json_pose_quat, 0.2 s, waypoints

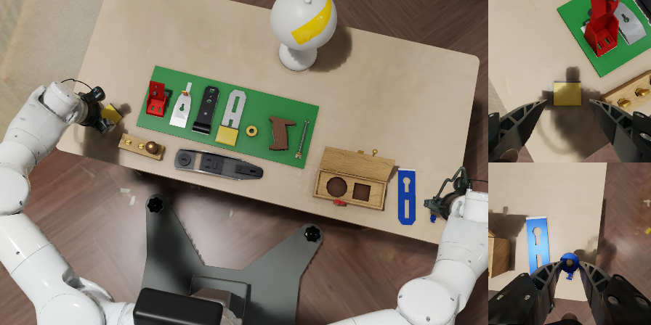R 434 -588 60, 22 1 -98, 6 -100 0, 32. L 497 407 45, 22 -15 -96, -57 -82 0, 69. Camera 163 -93 1413, 20 5 -98, 20 -98 -1
{"right": {"position": [0.434, -0.588, 0.060], "rotation": [0.003, -0.994, -0.030, -0.109], "gripper": 0.032}, "left": {"position": [0.497, 0.407, 0.045], "rotation": [0.038, 0.946, -0.295, 0.129], "gripper": 0.069}}

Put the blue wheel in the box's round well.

{"right": {"position": [0.433, -0.561, 0.064], "rotation": [0.003, -0.994, -0.031, -0.108], "gripper": 0.020}, "left": {"position": [0.497, 0.407, 0.046], "rotation": [0.038, 0.946, -0.294, 0.129], "gripper": 0.070}}
